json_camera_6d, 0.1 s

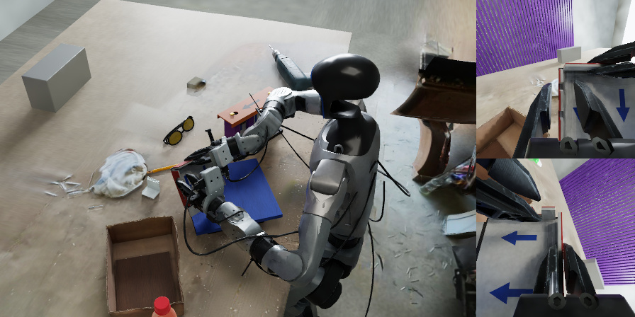R -125 7 1277, -95 31 6, -32 -92 -21, 5. L -133 53 1238, -71 -53 47, 69 -37 63, 24. Camera 1047, 0 -75 -66
{"right": {"position": [-0.125, 0.007, 1.277], "rotation": [0.014, 0.220, -0.975, -0.316, -0.925, -0.213], "gripper": 0.005}, "left": {"position": [-0.133, 0.053, 1.238], "rotation": [0.156, -0.766, -0.624, 0.685, -0.372, 0.627], "gripper": 0.024}}

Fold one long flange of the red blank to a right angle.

{"right": {"position": [-0.125, 0.004, 1.276], "rotation": [0.018, 0.210, -0.978, -0.305, -0.930, -0.205], "gripper": 0.000}, "left": {"position": [-0.135, 0.064, 1.243], "rotation": [0.130, -0.786, -0.605, 0.677, -0.376, 0.633], "gripper": 0.024}}
